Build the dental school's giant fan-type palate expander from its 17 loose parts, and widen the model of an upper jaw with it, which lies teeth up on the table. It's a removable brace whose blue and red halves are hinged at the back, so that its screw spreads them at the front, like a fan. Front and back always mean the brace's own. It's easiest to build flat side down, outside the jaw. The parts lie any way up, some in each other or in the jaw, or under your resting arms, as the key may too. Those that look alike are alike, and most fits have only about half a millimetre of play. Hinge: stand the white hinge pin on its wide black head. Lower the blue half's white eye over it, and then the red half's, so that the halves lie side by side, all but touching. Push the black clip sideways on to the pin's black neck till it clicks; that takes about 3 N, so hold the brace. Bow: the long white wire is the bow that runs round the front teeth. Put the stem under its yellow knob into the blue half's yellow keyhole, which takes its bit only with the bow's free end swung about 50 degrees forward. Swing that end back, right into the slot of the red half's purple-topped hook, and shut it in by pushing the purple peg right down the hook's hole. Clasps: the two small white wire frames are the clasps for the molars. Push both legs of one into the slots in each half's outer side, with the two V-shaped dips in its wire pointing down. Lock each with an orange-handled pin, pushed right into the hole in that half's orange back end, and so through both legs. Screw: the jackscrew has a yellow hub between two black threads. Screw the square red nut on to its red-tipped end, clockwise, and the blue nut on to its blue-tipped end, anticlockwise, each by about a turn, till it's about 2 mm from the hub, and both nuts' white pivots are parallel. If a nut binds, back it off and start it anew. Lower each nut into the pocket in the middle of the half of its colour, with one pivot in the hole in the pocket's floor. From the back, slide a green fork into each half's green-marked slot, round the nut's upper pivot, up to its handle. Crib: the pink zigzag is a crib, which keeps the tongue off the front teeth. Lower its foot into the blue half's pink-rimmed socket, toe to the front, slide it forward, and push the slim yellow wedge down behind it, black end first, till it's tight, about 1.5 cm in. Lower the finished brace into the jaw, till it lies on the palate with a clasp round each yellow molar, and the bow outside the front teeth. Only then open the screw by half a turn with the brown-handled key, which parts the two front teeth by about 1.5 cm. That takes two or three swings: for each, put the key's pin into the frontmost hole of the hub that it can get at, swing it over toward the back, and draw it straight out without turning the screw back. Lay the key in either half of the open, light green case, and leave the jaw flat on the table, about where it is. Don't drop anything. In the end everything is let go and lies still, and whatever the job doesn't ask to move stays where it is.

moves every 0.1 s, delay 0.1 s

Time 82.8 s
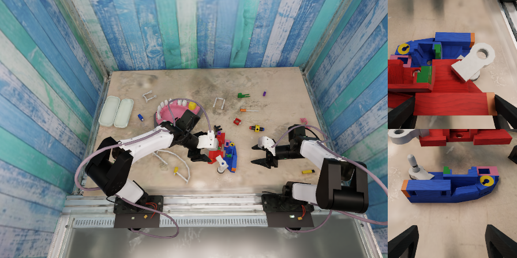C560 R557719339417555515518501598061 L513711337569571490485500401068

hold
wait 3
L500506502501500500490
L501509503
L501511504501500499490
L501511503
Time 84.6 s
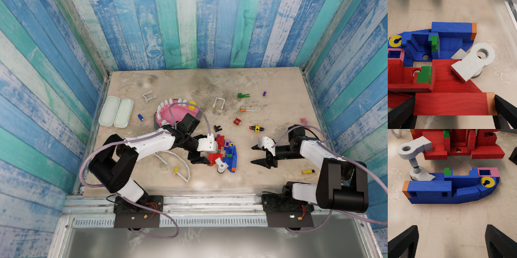C560 R557719338417554515518501598061 L513717336569572489485499401068

L499502502
L499501502
hold
hold
hold
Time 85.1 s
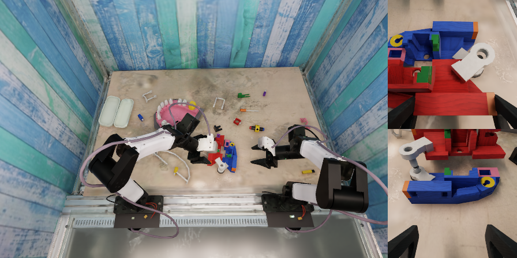C560 R557719338417554515518501598061 L513718337569572490485500401068

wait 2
L500501500
L500502500
L500503500
L499504500
L499503499
hold
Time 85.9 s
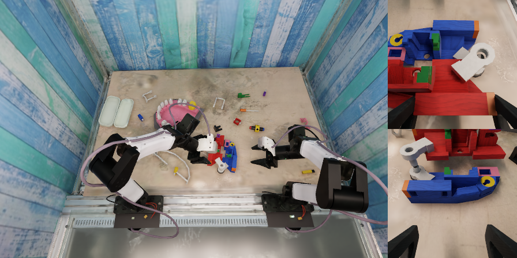C560 R557719338417554515518501598061 L513718337569572490485500401068

hold
hold
hold
hold
L500501499
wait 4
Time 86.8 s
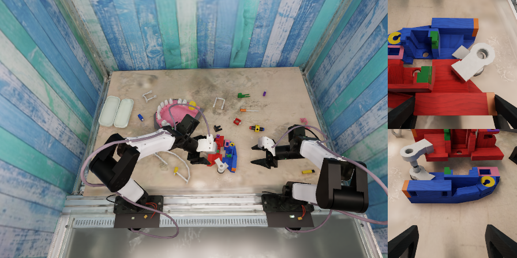C560 R557719338417554515518501598061 L513719337569571490485500401068

L501499500
L502499499
L502499499
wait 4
L501500501
L501501501
L501502500
L501504500
L500505500
L500507499
L499507498
L499506498
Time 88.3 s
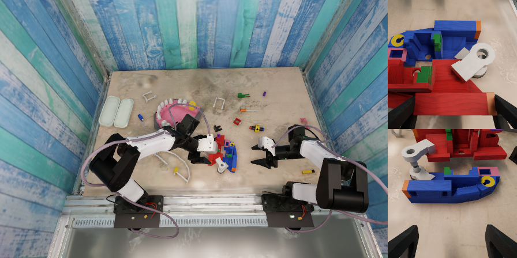C560 R557719338417554515518501598061 L513719337570571491485501401068

L499505499
L499505499
L499505499
L499504499
L499504499
L499502500
hold
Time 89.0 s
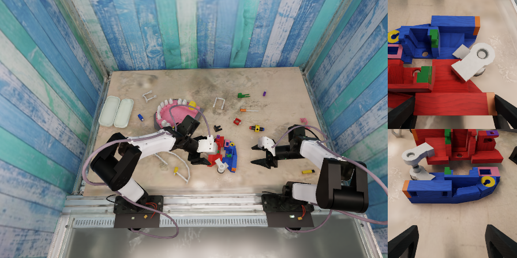C560 R557719338417554515518501598061 L513720337569572490486500401068

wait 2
L500504500
L500508500
L500508500
L500508500
L500507500
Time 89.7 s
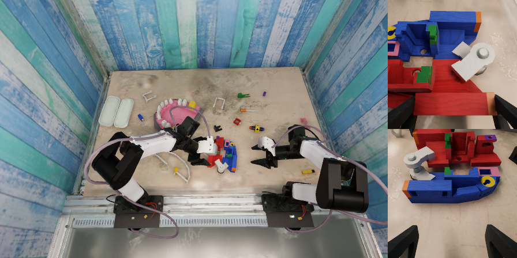C560 R557719338417554515518501598061 L513723337569572490486500401068

L500508500
L500509500
L501509500
L500509500
L500506500
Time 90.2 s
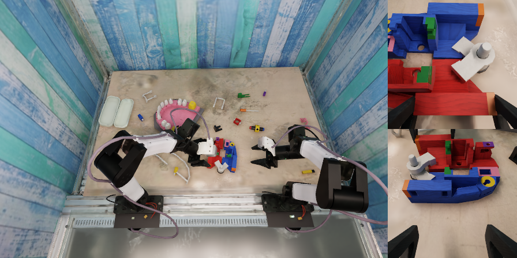C560 R557719338417554515518501598061 L513726337569572490486500401068

L501503500
hold
hold
hold
L500501500499500500514
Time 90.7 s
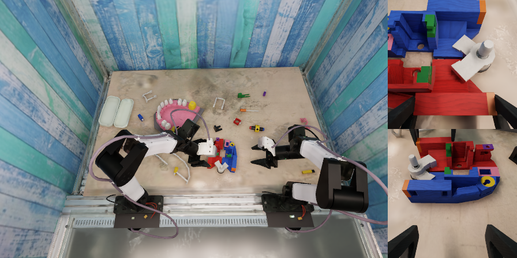C560 R557719338417554515518501598061 L513727337569572490486500401068

L500501500499500500512
L500501500499500500511
hold
L499500498
L499500498
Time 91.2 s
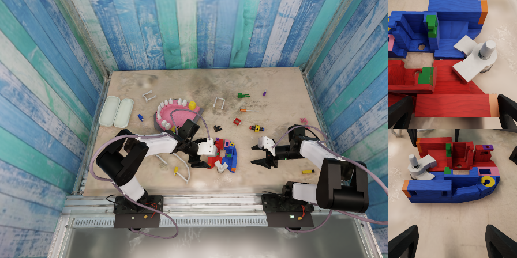C560 R557719338417554515518501598061 L513727337569571491486501401079

R502500506495502496484
R504500512489505491484
R505496525485507486491
R506490538485509482500
R507489545486511480500 L493496498498501501500
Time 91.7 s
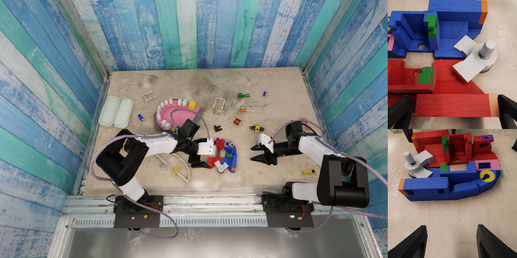C560 R556719343424564509520509598045 L513727337569571491486501401079

R507491544486512478500 L486492497498501501500
R507493544487514478500 L483487497498502502500
R506495545488515477500 L480483498
R507497532492512483500 L486483498
R507498533494513483500 L489474501501502499500
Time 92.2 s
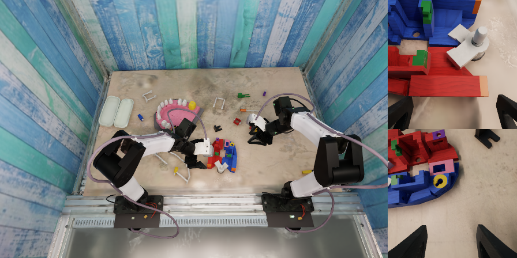C560 R555716360443582507532515594045 L508726336567573488487495401079

R507499536494514482500 L490467503
R504497533497512485500 L493468505502501498500
R503498535499512486500 L487468513503498497479
R504499532499513486500 L479471519503495498479
R502498537500513485500 L474471524503493498488
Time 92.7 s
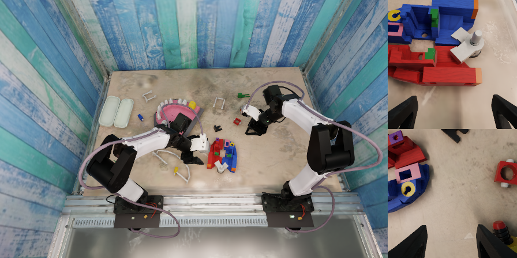C560 R555716370458591506545514588045 L503719339567573490491495401059

R500499539502512486500 L473471528504492497500
R500499538503512486500 L473472528504493497500
R499500538503512487500 L472475529504492497500
R498499534504510489500 L470477528504492498500
R498498529504508492500 L469480527504491498500
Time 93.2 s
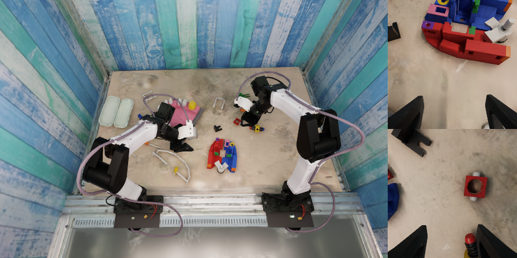C560 R552718382473596510554506584045 L490714352569573502507497400058

R499498524504507493500 L468482526503492499500
R501497520504505495500 L467485526503491499500
R502496515504504496500 L467487526503492499500
R503496512503503497500 L467491525502492499500
R502496512503503498500 L466494524501491499500
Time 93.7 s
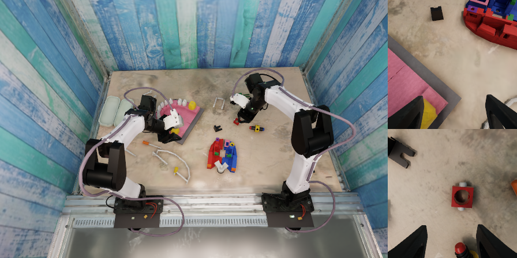C560 R551718385477597512557504582045 L476710363567572516524499403058

R502495512504503498500 L465494524502491499500
R502496512504503499500 L465493523502491499500
R501496510503502499500 L464493524503491499500
R500497509 L464493524503491499500
R500498507 L463494524503491499500
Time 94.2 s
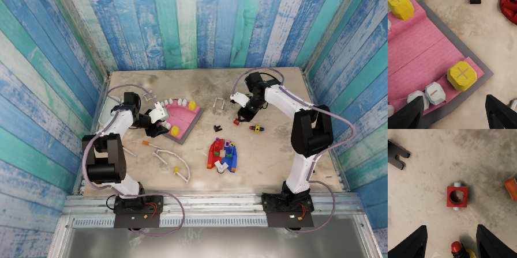C560 R551717387479597514559501581045 L460711372564572527540499408058

R500500503 L475494517503495500500
L475496516503495500500
L471497517503495500500
L462499522504492500500
L471497518504494500500
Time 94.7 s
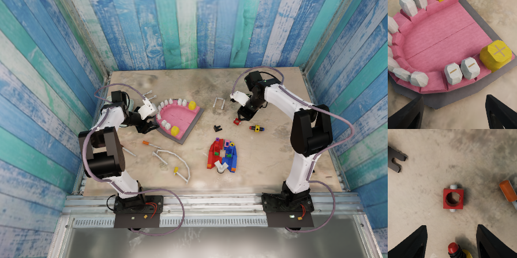C560 R551717388479597514559501581045 L447712378560572535551499414058

L472499516504494500500
L470500518504494500500
L460503523505491500500
L458504523505491501500
L463502520505492501500
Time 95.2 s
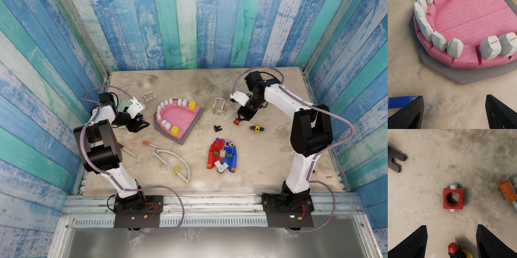C560 R551717388479597514559501581045 L434717382555573541562497422058

L470500518505494501500
L474499516505495502500
L478498514505496501500
L481498512505497501500
L483497511504497501500
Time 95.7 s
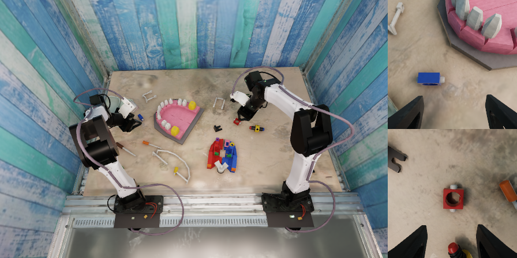C560 R551717388479597514559501581045 L425720385552572546568497427058

L485496511504498501500
L486496511504498501500
L485496510504498501500
L485497509503497501500
L487496509503498501500
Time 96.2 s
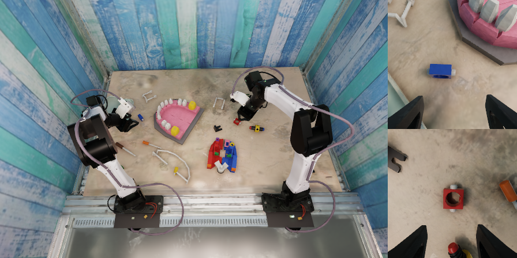C560 R551717388479597514559501581045 L422721385550572547570498429058

L490495509504499501500
L492494508504499501500
L493494508503499501500
L494494507503500501500
L494494507
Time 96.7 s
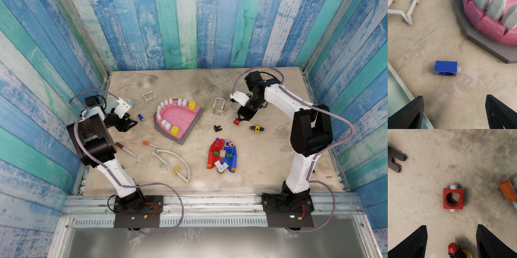C560 R551717388479597514559501581045 L420721386550572548571499429058

L495495505
L497497503
hold
hold
hold
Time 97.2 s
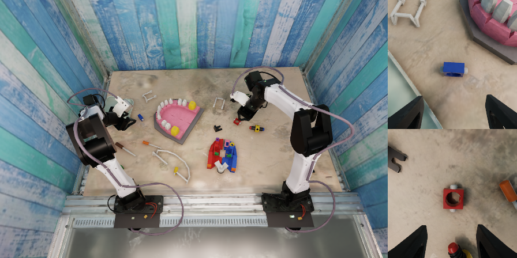C560 R551717388479597514559501581045 L419720388549572550571500430058

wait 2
R502502497496501495500 L505505506501504500500
R503503495493502491500 L509510513502508500500
R502502497491503488500 L513516516501507500500
R500498498490503486500 L516518516501505501500
R500496498490503486500 L518515513501503501500
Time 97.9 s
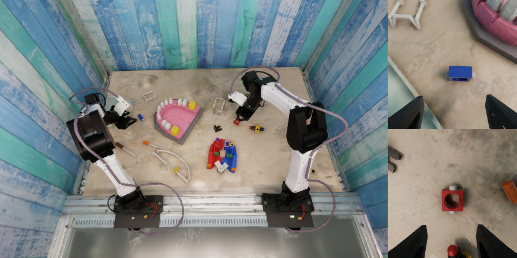C560 R550719389486599509559501581045 L420724392552571548568500426058

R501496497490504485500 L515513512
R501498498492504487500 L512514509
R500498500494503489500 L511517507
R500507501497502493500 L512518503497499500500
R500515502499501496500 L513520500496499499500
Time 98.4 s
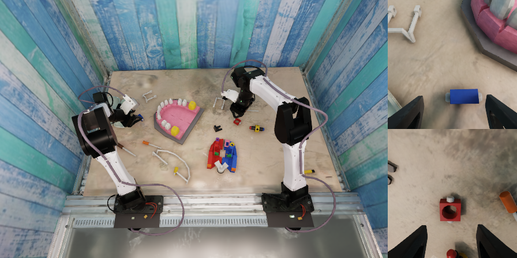C560 R547720393495600503560500580045 L425727397553570549565504424058

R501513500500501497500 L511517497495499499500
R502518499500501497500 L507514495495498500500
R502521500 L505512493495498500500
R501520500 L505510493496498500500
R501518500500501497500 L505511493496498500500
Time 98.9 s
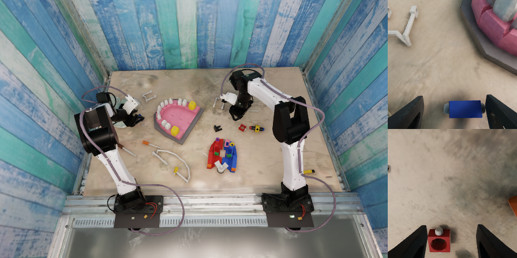C560 R547726391496600501561502580045 L426728398553569549565503424058

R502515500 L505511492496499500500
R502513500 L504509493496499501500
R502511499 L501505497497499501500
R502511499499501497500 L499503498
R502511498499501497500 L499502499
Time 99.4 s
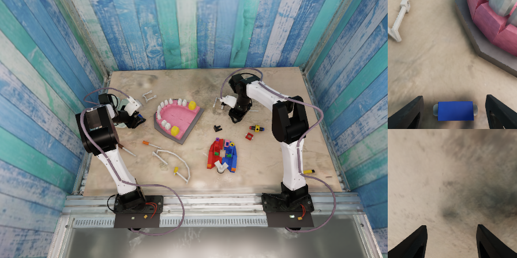C560 R547730391496600501561502580045 L427731397553571547566500425058

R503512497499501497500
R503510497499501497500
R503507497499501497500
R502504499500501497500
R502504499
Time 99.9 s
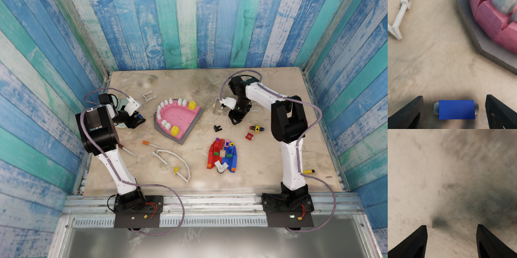C560 R547733391497600500561502580045 L427731397552571547566500425058

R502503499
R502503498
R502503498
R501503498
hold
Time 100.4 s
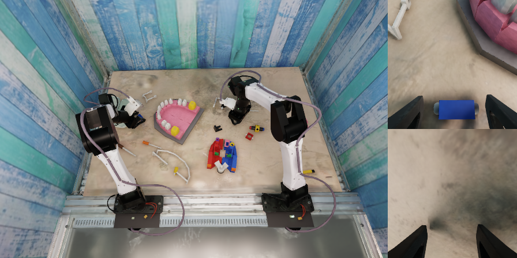C560 R548733391499600500561501579045 L427731397552571547566500425058

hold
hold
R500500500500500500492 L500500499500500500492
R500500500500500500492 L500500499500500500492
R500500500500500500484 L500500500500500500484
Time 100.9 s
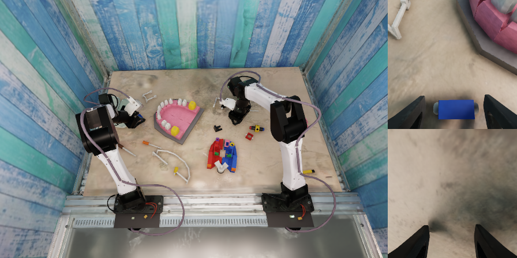C560 R548734391499600500561500579038 L427731396552571546566500425051

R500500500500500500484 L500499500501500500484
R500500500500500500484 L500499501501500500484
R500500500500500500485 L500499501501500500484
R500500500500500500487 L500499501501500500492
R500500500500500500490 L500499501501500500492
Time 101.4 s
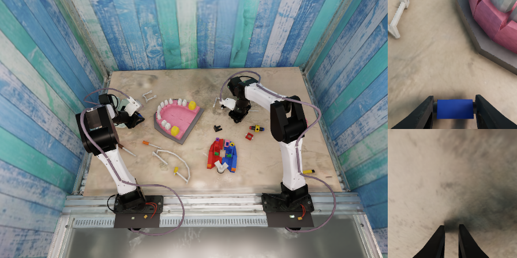C560 R548734391499600500561500579007 L427731396552571546566500425039

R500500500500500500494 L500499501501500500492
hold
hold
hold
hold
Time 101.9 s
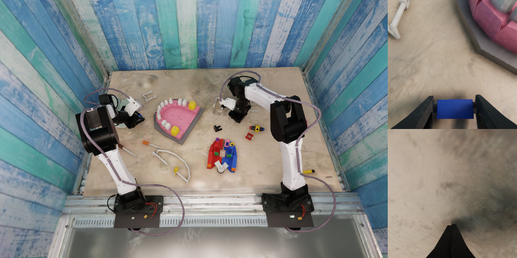C560 R548734391499600500561500579000 L427731396553571547566500425039

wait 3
R501490497499499500540 L500492495497500500490
R502481495498499500540 L501485490493499499490
R507472490499498500530 L499476486487497502490
R511464486499497500507 L497466483482495505490
R517457478501496501500 L494466485481493509490
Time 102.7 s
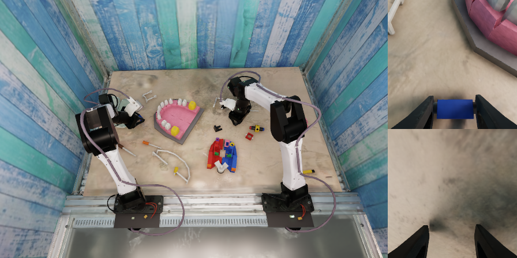C560 R548733389500600498561501579045 L427730394552575541568493427039

R522451469502495501500 L494469487483493510490
R520453469503494502500 L495478487485494509490
R523459469503495502500 L494485485484494509490
R526467467502495501500 L493487485483494511490
R524474469501496501500 L493487488486494510490
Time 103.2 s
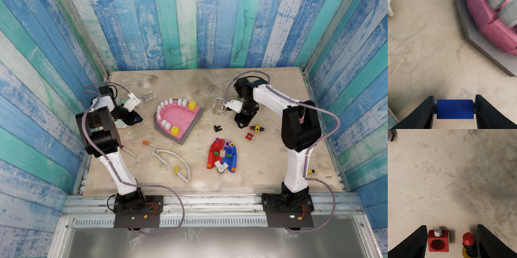C560 R555723377500600498558501582045 L426725390541586529573487433039

R520477474502496501500 L493488486484494511490
R517480477503496501500 L491490482482493513490
R513483483502497501500 L490490480480493515490
R509483493503498502500 L490491479478493516490
R506483501504499502500 L489493476477493517490
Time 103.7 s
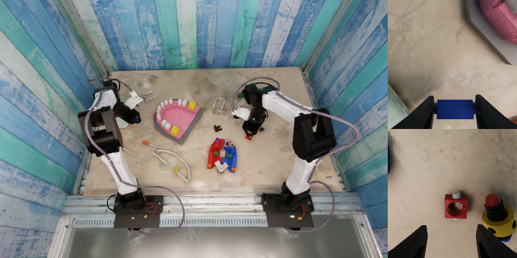C560 R560722369501600496555503583045 L425723387527595515579487440039

R505484501504499502500 L487495474476493518490
R504484501504499502500 L486494471477494520490
R504484501504499502500 L484492471477494521490
R504486500504499502500 L484491473479495522490
R502491499 L483492476481496523490
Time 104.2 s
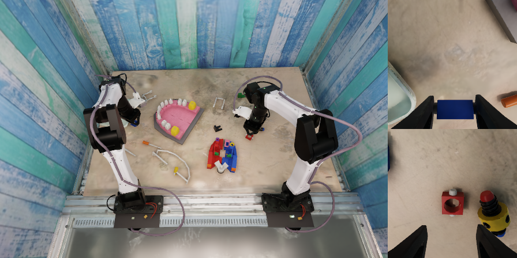C560 R561718370499600500555500583045 L422722381507600495585491448039

R501497498 L485500479483497521490
R500501498 L486506483486498519490
R501502498 L487506487489498515490
R501502498 L490505489491499510490
R501502498 L492504489493499507490
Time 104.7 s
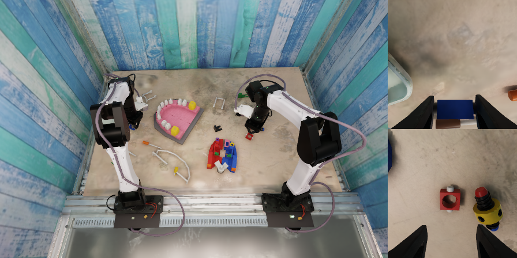C560 R561717370499600502554499584045 L420725378491598484587500451039

R501502498 L495505489493500505490
R500502498 L496507489493501504490
R500501498 L497509489493501503490
R500501499 L497510490494501503490
L497508492495501503490
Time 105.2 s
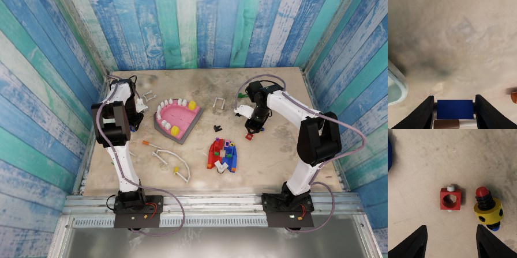C560 R561717369499600501554499584045 L420728376490598481587499451039

L497505494495501503490
L497502495496501503490
L496501495496501503490
L496500495496501503490
L496500494496501503490
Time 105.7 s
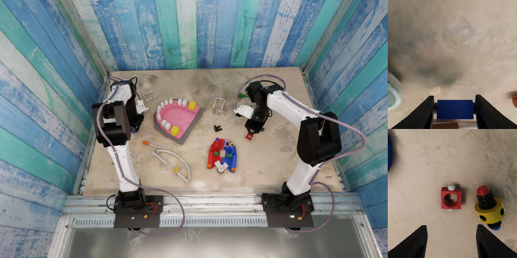C560 R561717369499600501554500584045 L420729376490597480587499451039

L497500494496501502490
L497499495496501502490
L498498495497500501490
L499497496
L500496498
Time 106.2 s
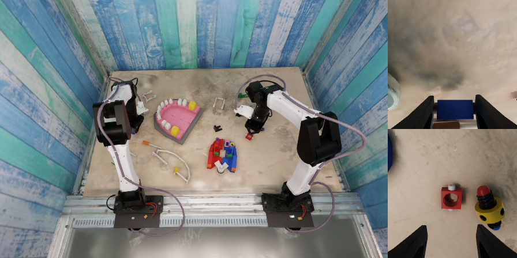C560 R561717369499600501554500584045 L420730375488597477587499451039

L500496500
L500497501
L500498502
L500499502
L500499502
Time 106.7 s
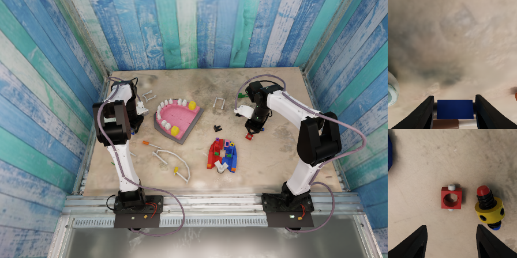C560 R561717369499600501554500584045 L420729374488596476587499451039

L500499501
hold
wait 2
R498508504501501500493 L500505501
R495517508503503501493 L500511502502500500490
R495524506503504501500 L500513501
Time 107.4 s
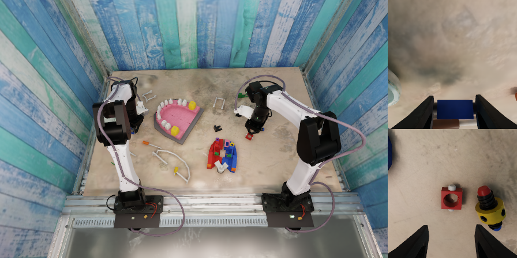C560 R561719369500600500555501584039 L420729375488596477587499451039

R496529504502504500500 L500515500501500500490
R497523503502503500500 L500513499
R497520505503502501500 L500511500
R497518505503501501500 L500510500
R497515504503500501500 L500510500
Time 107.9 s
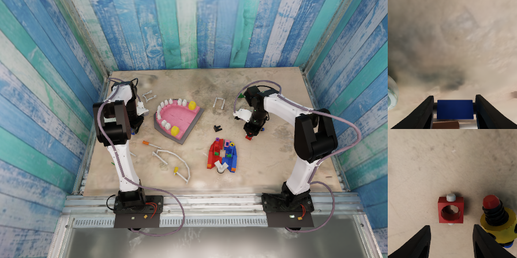C560 R561726369500600499558501582039 L420730375488597477587499451039

R497516503 L500510500
R498516503 L500510500
R498516503 L500508500
R498514503 L500505501
R498513502 L500503501
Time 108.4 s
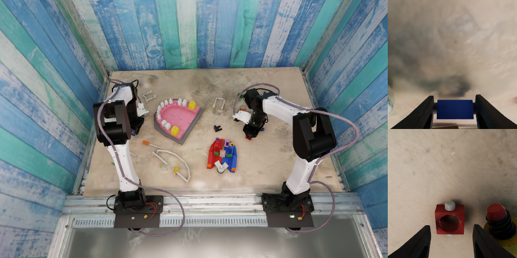C560 R561730369500600499558501582039 L420733374488597477587500451039

R498513500502500500500
R499514499
R499512500501500500500
R498510500
R498507501
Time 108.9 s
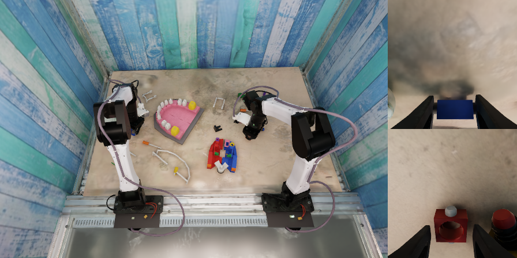C560 R561732369500600498558501582039 L420733375488597478587500451039

R498506501
R498506501
R498506501
R498505501
R498503501
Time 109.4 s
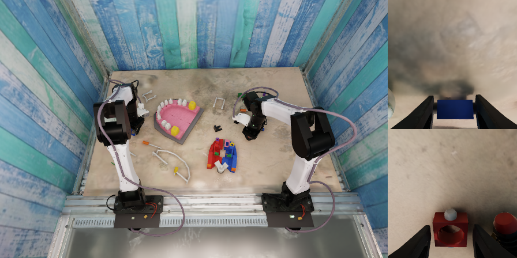C560 R561733369500600499558501582039 L420733375488597478587500451039

R498501501
hold
hold
hold
hold
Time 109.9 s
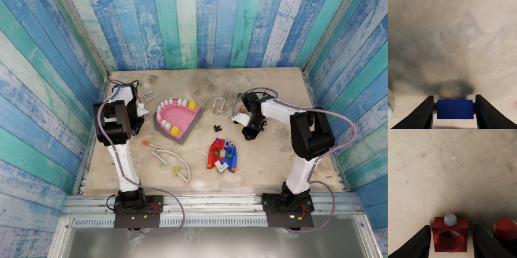C560 R561734369499600501558500582039 L420733375488597478587500451039

R500500499499500500492 L500500500499500500514
R500500499499500500492 L500500500499500500514
R500500499499500500484 L500499500499500500511
R501500499499500500484 L500498500
R501500499500500500484 L500497501
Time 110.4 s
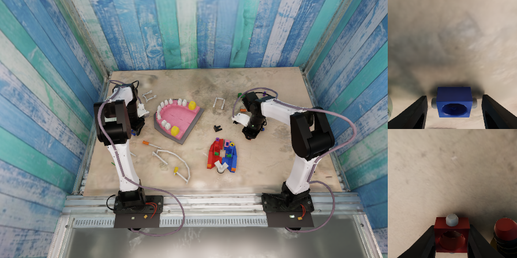C560 R561734369499600500558500582028 L420734374488597477587499451052

R501500499500500500492 L500497501
R501500499500500499492 L500497501
R501500500500500500492 L500497501
L500497502
L500497502
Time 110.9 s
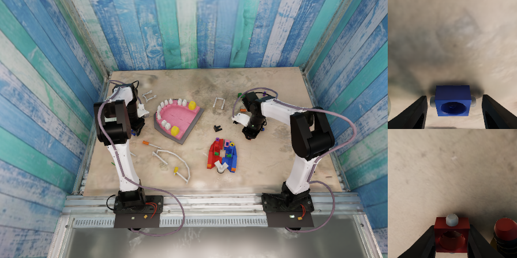C560 R561734369499600500558500582028 L420733374488596476587499451052

L500498502
hold
hold
R502490496498500499490 L501490500500499500500
R503480492496499498490 L503481499498499500500
R493469492496493499490 L504474502500495500494
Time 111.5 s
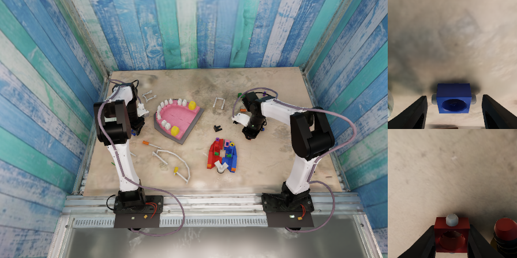C560 R561734368500600499558501582028 L420731375488596476587499452052

R481458497498487499490 L504472502502492501494
R474460501501484501490 L503480499502489501500
R474468499501483501490 L502486498503487501500
R479478496499484500490 L502488499505486501500
R479480498499485500490 L501488501506486501500
